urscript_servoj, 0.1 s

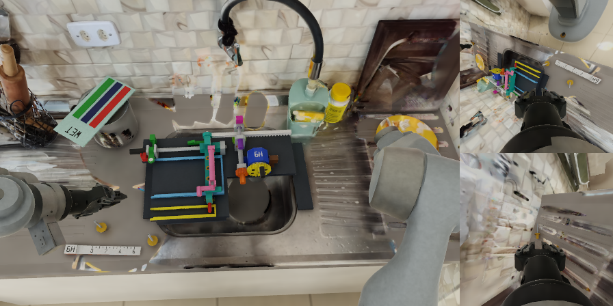R joints -128 -75 11 77 -48 36 -9, 499 -662 63, 2 -72 -69, -27 66 -70, 22. L joints -94 -33 135 -122 -4 -19 34, 440 181 172, 35 -39 -85, -27 83 -49, 22. Camera 126 -62 952, 48 -2 -88, -4 -100 0
servoj([-2.2284, -1.3115, 0.1991, 1.3524, -0.8350, 0.6299, -0.1596]) # right
rq_move(199) # right
servoj([-1.6374, -0.5827, 2.3517, -2.1312, -0.0748, -0.3293, 0.5951]) # left
rq_move(201) # left

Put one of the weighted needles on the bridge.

servoj([-2.2325, -1.3231, 0.1857, 1.3534, -0.8282, 0.6235, -0.1531]) # right
rq_move(201) # right
servoj([-1.6596, -0.5608, 2.3945, -2.0882, -0.3144, -0.2421, 0.6751]) # left
